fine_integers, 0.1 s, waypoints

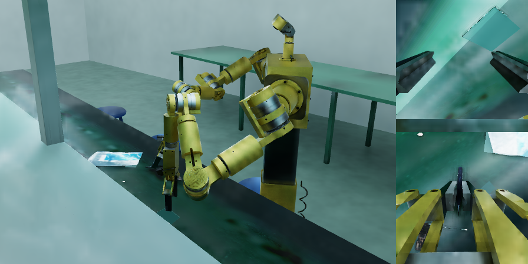R 529 24 43, 45 9 -89, 19 -98 0, 10. L 352 497 109, 1 2 -100, 1 -100 -2, 91. Camera 77 1766 859, 13 -93 -34, -99 -14 0
52940,2395,4287,-29997,-2940,-7208,978,35223,49668,10940,-31201,-213,-215,9100

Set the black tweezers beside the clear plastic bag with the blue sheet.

53179,1944,4650,-29921,-2936,-7306,202,35225,49658,10951,-31197,-244,-195,9100
